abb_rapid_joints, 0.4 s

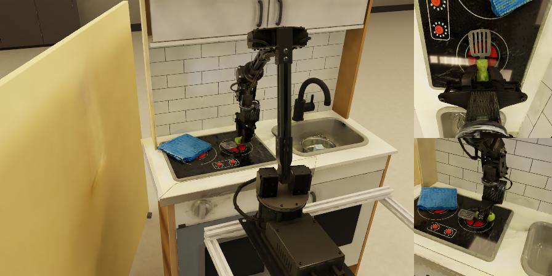R joints -10 19 21 1 49 72, 317 -55 27, 1 0 -100, 99 11 1, 23. Camera -497 307 528, 83 -26 -49, -30 -95 0
MoveAbsJ [-10.1,18.9,20.6,1.2,48.9,72.1], vmax, fine, tool0;
g_MoveTo 22.6;

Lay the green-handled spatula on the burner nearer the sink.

MoveAbsJ [-10.4,20.1,21.1,1.3,47.6,71.7], vmax, fine, tool0;
g_MoveTo 36.9;
